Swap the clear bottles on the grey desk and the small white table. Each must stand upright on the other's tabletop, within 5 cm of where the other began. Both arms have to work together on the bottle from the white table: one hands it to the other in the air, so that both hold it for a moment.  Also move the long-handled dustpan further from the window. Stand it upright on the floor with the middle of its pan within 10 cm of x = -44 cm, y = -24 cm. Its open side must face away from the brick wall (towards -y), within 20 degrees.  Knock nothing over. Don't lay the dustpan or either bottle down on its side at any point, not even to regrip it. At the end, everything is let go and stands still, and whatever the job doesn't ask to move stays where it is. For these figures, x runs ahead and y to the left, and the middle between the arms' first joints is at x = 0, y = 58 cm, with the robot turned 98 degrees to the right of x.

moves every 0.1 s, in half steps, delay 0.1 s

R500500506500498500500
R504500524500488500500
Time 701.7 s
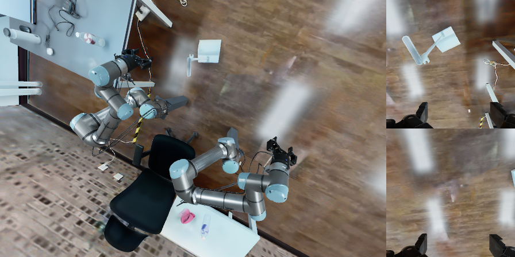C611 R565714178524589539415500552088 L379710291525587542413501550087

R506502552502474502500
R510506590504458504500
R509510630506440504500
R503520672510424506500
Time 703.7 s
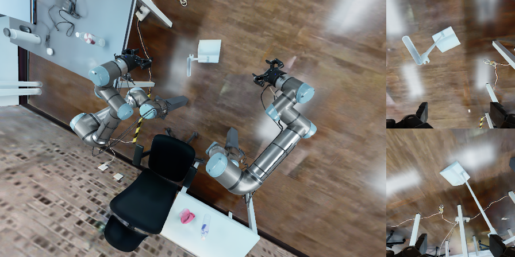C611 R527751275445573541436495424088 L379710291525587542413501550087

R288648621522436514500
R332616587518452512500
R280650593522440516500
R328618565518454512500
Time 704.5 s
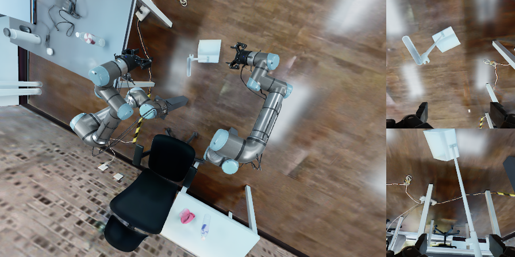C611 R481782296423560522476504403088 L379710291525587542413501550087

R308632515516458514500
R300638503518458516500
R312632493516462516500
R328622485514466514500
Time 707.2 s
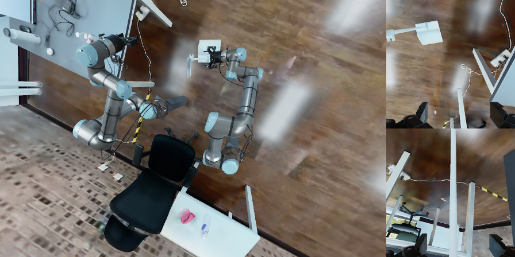C611 R437813296413549502507516401088 L354710317508588546402500517087

L256528619496438500500
L298524591498452500500
L256532587498446500500
L220542573498440500500
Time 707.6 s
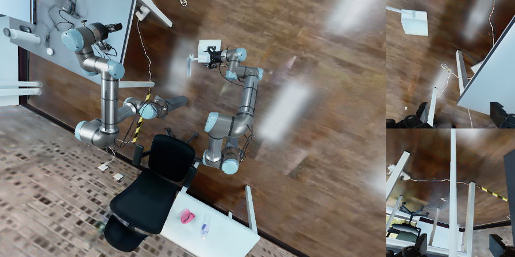C611 R437813296413549502507516401088 L329713331497589545400500494087

L270534553498452500500
L234544541498446498500
L210552521498444498500
L266544511498456498500
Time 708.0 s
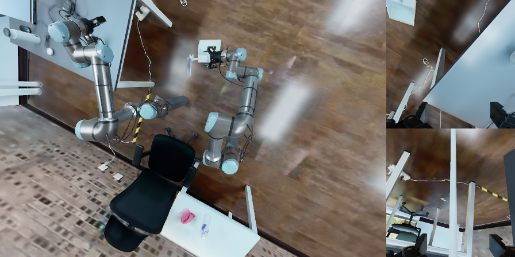C611 R437813296413549502507516401088 L298718338487590543404500472087

L244550493498454498500
L238554475498454498500
L294544475498464500500
L290546463498464500500
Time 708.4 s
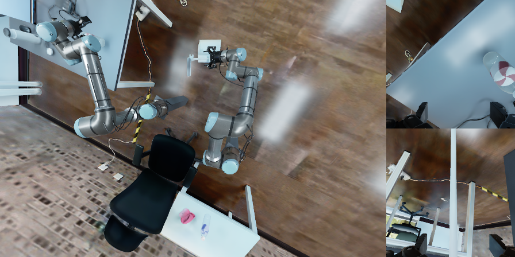C611 R437813296413549502507516401088 L268724338480590538412500453087

L304546455498466500500
L320542453498468500500
L356534459500474498500
L402524470500484498500
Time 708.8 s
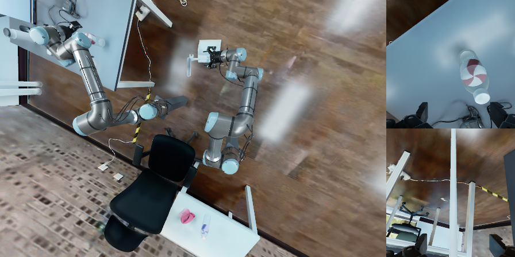C611 R437813296413549502507516401088 L244730333475591534419500441087

L442514482500490500500
L470506492
L486502496
L492500500
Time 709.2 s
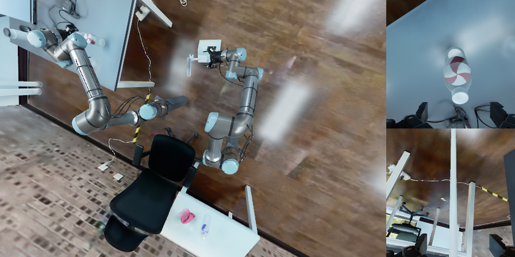C611 R437813296413549502507516401088 L235732331473591533423500437087

L496500500
hold
hold
hold
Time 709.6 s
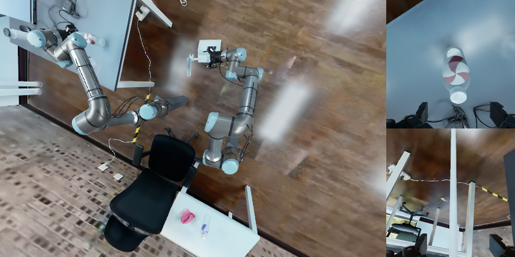C611 R437813296413549502507516401088 L234732330473591532423500436087

hold
R488504502500502502500 L500506500
R478508502 L498512502
R468512502500506502500 L496518502
R460520500500506502500 L496524502
R464520500 L496524500
R462522500500506500500 L498524500
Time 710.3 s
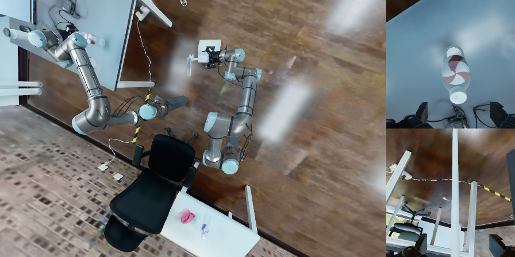C611 R433814297412548504505516401088 L234733331473590533423500436087

R460522500 L498526500
R464520500498506500500 L498524500
R462522500 L496526502500500498495
R462522500498506502500 L496526502500500498495
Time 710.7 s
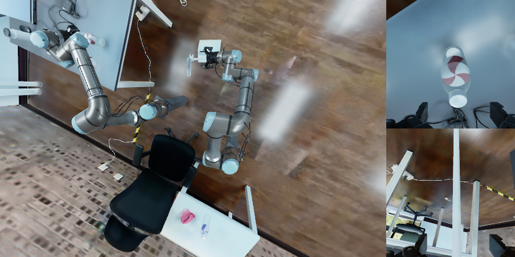C611 R429815297413548506503517401088 L233736331472590533423500436087

R466520500 L496524502500500498495
R464522500500506502488 L496526504500500500489
R462524502500508502488 L496526504500500500493
R466522502500506502488 L498524504498500500494
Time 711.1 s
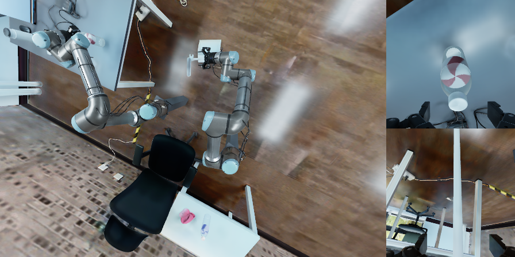C611 R425817298412548508500517401088 L232738332473590533423500436082

R464524502498506502490 L496524504498500500486
R464526502498506502488 L496524504498500500491
R468524500498506502492 L496522504500500500492
R466524502500506500484 L496522504500500500486
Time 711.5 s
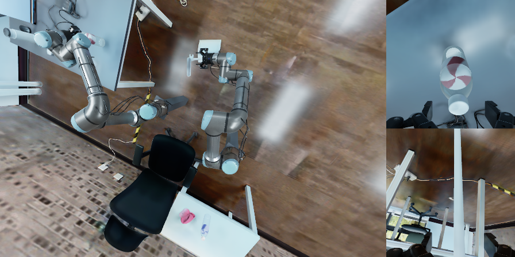C611 R421820298412547510497516401076 L232741332473590533423500436073

R464524502500508500484 L496522504500500500493
R468522502500506500489 L498518504500500498495
R470522502500506500488 L498518504498502498490
R472522502498506502493 L498518504498502498495
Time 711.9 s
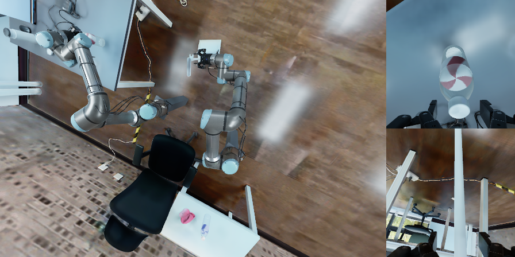C611 R417822299413547513495517402061 L231743333472590533423500436063

R480516502500504502460 L498514502500502500460
R486510500500504500460 L500508502500500500460
R492506500500502500460 L500502502500500500460
R494504498500500500460 L500504500500500500460
